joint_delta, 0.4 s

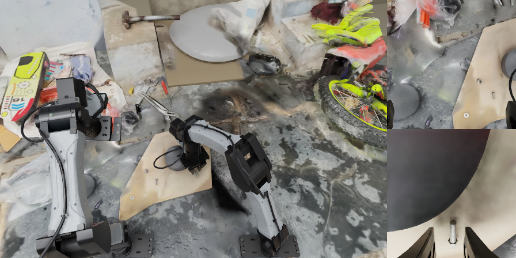R joints 42 126 98 -74 -3 16, 273 5 30, -18 -8 -98, 43 -90 0, 27. L joints 12 75 96 -83 5 11, 271 292 304, 48 0 -88, 0 -100 0, 98. Camera -133 35 907, 57 -2 -82, 0 -100 3

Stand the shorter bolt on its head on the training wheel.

R502503473518503501500
